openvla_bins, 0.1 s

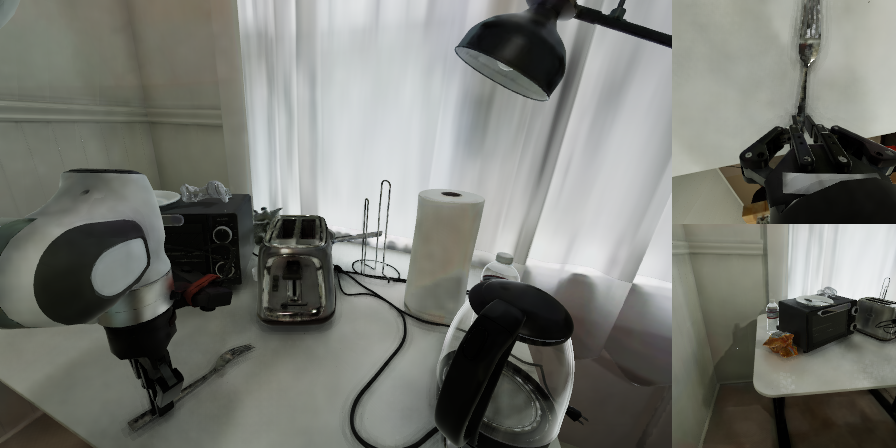R -264 267 415, -3 94 33, 81 21 -55, 16. Camera 416, 2 -94 -34

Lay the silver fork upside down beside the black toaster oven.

127 129 127 128 128 128 0
